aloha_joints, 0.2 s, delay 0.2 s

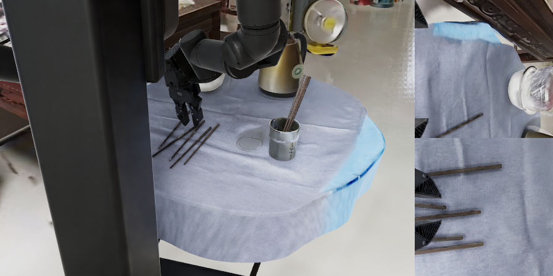R joints -16 -4 50 -73 -78 26 -66, 349 9 32, 26 -5 -96, -19 -98 0, 32. L joints 49 15 -3 -116 6 9 1, 256 231 127, 80 -10 -60, -15 -99 -3, 108. Camera -816 -412 729, 81 26 -52, 31 -95 0
[0.850, 0.259, -0.048, -2.024, 0.112, 0.157, 0.026, 1.00, -0.282, -0.071, 0.869, -1.271, -1.353, 0.451, -1.160, 0.29]

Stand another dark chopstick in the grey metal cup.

[0.850, 0.259, -0.048, -2.024, 0.112, 0.157, 0.026, 1.00, -0.311, -0.080, 0.909, -1.250, -1.397, 0.426, -1.157, 0.30]
